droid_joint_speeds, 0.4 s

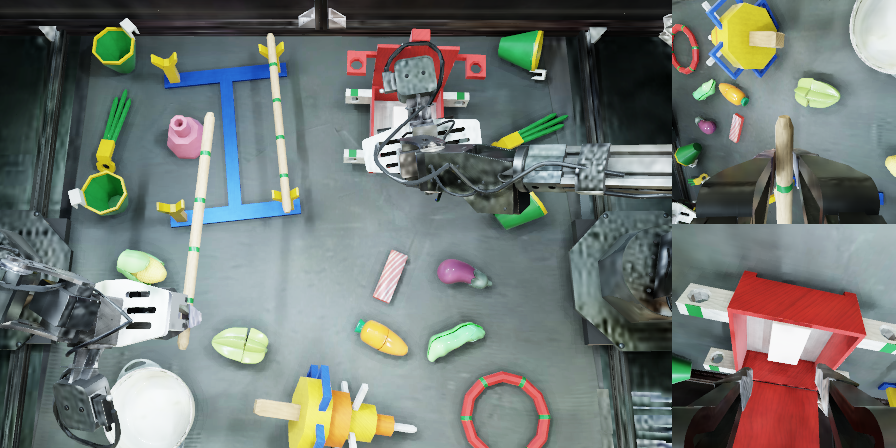R joints -15 7 26 -40 55 90, 197 -134 90, 55 -1 -83, -14 99 -11, 47. L joints -20 -23 34 10 52 69, -76 147 206, -3 -48 -88, 5 88 -48, 9. Camera -151 -21 908, 26 0 -97, 0 -100 0

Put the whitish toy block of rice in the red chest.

[0.01, -0.08, -0.07, 0.26, 0.03, -0.90, 0.24, 0.00, 0.00, 0.00, 0.00, 0.00, 0.00, 1.00]
